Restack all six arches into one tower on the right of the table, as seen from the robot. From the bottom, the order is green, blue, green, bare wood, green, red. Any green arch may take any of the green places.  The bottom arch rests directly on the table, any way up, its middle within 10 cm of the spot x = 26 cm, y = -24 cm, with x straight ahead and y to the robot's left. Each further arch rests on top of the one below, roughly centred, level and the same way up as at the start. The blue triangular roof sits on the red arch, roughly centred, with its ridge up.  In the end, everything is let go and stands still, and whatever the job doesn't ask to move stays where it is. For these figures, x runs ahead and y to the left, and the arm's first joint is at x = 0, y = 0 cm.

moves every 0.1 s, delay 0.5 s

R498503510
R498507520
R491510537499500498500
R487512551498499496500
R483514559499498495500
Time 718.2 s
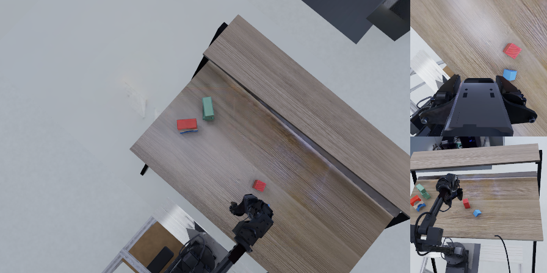C585 R529756227484598512402485488056

R483516561499499494500
R483516561498499494500
R482517563498498494500
R481518560498498494500
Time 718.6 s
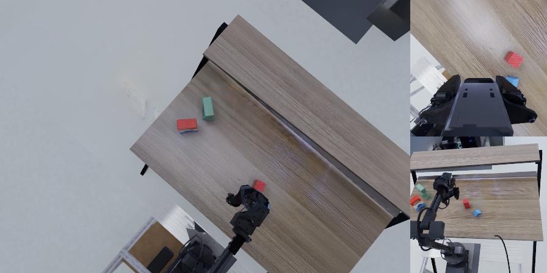C585 R525759239484598511402485488056

R480518558497498495500
R481518549497498496500
R482517541497499497500
R487517524497499498500
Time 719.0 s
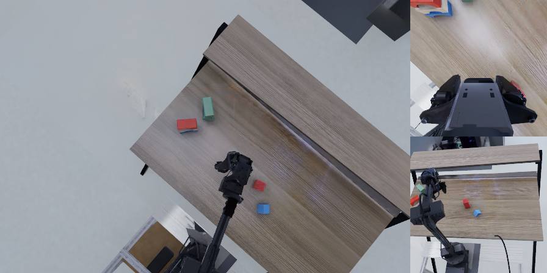C585 R518764262492599508401493488056

R492516513499499499500
R500507503
R505499500500503499500
R505498500
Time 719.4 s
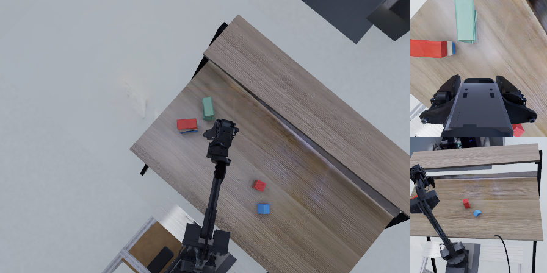C585 R512768281497599511401499485056

R504499501
R503500501
R503500501
R503501501
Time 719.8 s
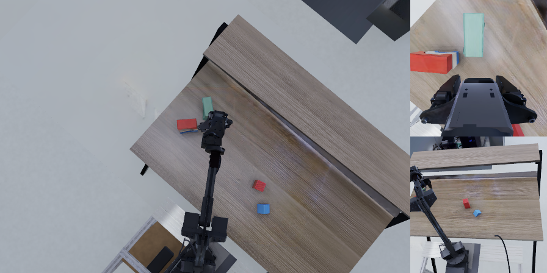C585 R509772285497600508402499483056

R502501500
R503500501
R503500501
R503500501
R503501501
R503501501
R502501500
R503500501
R503500501
R503500501
R503501501
R503500501
R503500501
R503501501
R503500501
R502501500
R503501501
R503501501
R503500501
R503500501
R500500503498501500500
R498498506497501500500
R496500520497502499500
R494508530496503499500
R490518532496502499500
R490523527496502499500
R492530514496501499500
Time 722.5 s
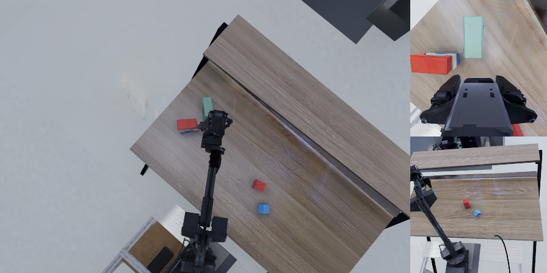C585 R509770286498599510401499483056

R493535503496500499500
R495526499497500499500
R496518501
R500505502501501500460
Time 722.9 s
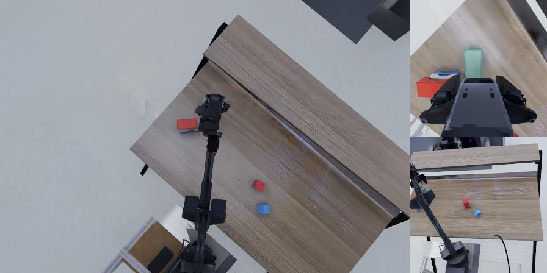C585 R506772300498599511401500485056

R504495502502502500460
R504497502502502500460
R503501502501502500472
R502500502501501499472
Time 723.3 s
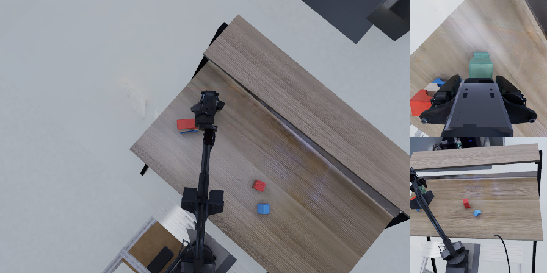C585 R503780300498600506401499483056

R502500502501501499472
R502501503
R502501503
R502501502
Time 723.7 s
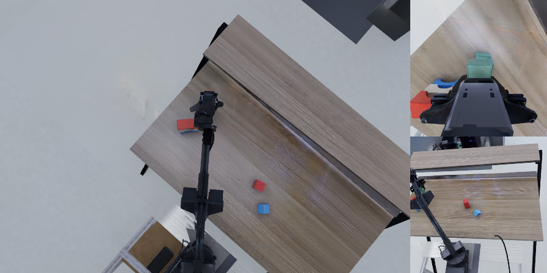C585 R503781300498600505401499483029

R503501502
R503501502
R502501502
R502500502
R502501503
R503501502
R503501502
R503500503
R502501502
R502501502
R502500503
R503501502
R503501502
R502500502
R502501502
R502501502
R503501502
R503501502
R502500502
R502500502
R503482502503500499490
R503463501505499499490
R515466486503497500490
R528477469501496500490
R536491454499494501490
R544498449500494501490
R545497446501493500490
R542497446501491500490
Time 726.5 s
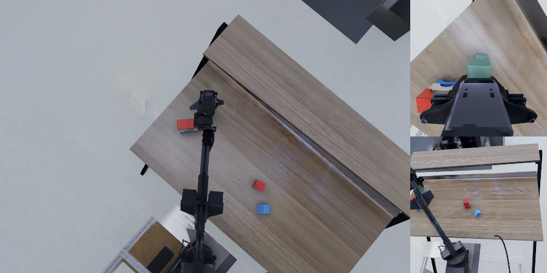C585 R503774300498599511402501481029

R541498447501490500490
R541500447501490500490
R542500446501490500490
R542500447501490500490
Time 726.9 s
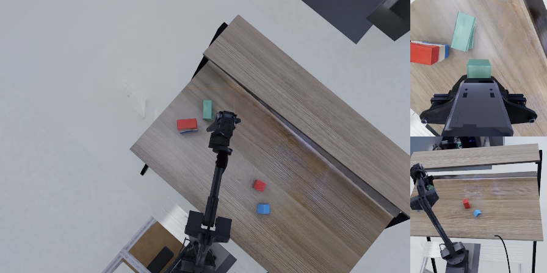C585 R519771279499600508405502468029

R543499446501491500490
R542500446501491501490
R541501444500490501490
R538502443498491502490
